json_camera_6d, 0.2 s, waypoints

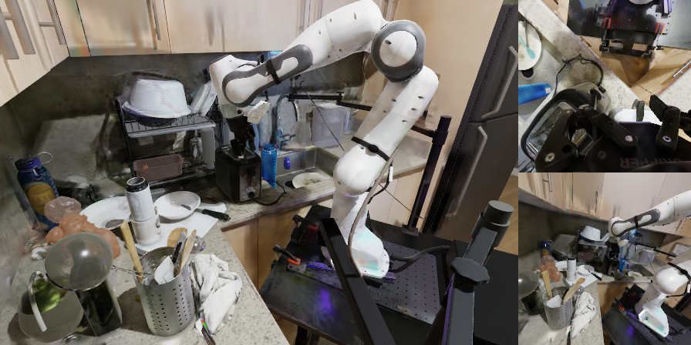R -36 -59 989, 26 82 50, -32 57 -76, 85. Camera 818, 0 -89 -46
{"arm": {"position": [-0.036, -0.059, 0.989], "rotation": [0.910, -0.038, -0.412, -0.321, 0.566, -0.760], "gripper": 0.085}}

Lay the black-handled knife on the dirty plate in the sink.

{"arm": {"position": [-0.092, -0.002, 1.004], "rotation": [0.909, 0.053, -0.414, -0.382, 0.505, -0.774], "gripper": 0.066}}
